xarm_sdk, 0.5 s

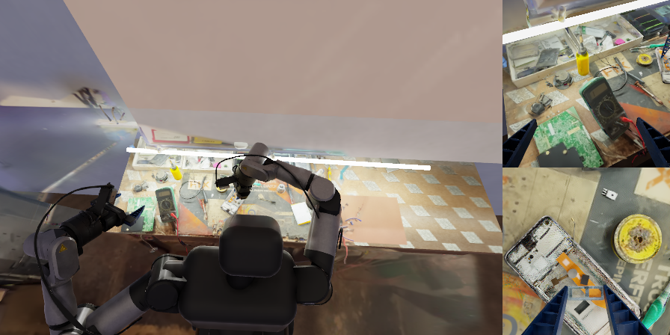R 384 48 20, -9 28 -96, 95 32 0, 38. L 245 409 226, 74 -31 -60, -39 -92 0, 101. Camera -83 -42 1116, 48 3 -88, 5 -100 0
right.set_servo_cartesian([383.8, 48.2, 19.6, 179.9, -17.1, 108.5])
right.set_gripper_position(317)
left.set_servo_cartesian([245.2, 408.8, 225.6, -179.7, -53.4, -23.0])
left.set_gripper_position(850)

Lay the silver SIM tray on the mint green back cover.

right.set_servo_cartesian([381.1, 31.5, 57.6, 174.9, -16.1, 106.0])
right.set_gripper_position(268)
